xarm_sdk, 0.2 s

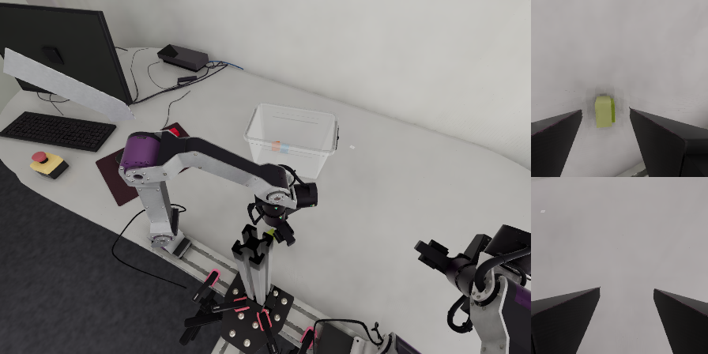R 228 -339 189, 56 -12 -82, -20 -98 1, 59. L 171 48 58, 1 -2 -100, -51 -86 1, 51. Camera -83 -64 716, 51 28 -82, 48 -88 0
right.set_servo_cartesian([227.9, -338.9, 189.3, 179.4, -34.8, -11.0])
right.set_gripper_position(564)
left.set_servo_cartesian([170.9, 48.2, 58.0, 179.3, -1.2, -30.4])
left.set_gripper_position(488)

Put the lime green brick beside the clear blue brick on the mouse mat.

right.set_servo_cartesian([228.2, -338.9, 189.6, 179.4, -34.8, -11.0])
right.set_gripper_position(572)
left.set_servo_cartesian([163.0, 53.0, 35.8, 179.9, -0.3, -28.4])
left.set_gripper_position(443)
